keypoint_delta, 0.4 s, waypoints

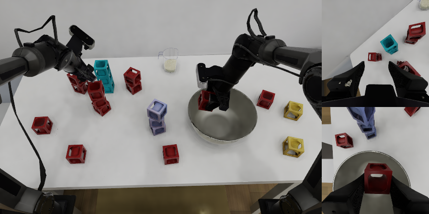R 139 581 446, -34 94 -3, 4 5 100, 45. L -275 513 543, -11 78 62, 79 45 -42, 67. Camera 695, -1 81 59, 100 2 0

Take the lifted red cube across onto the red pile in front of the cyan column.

R445473502435463523455479467 L539518445580460519598451554
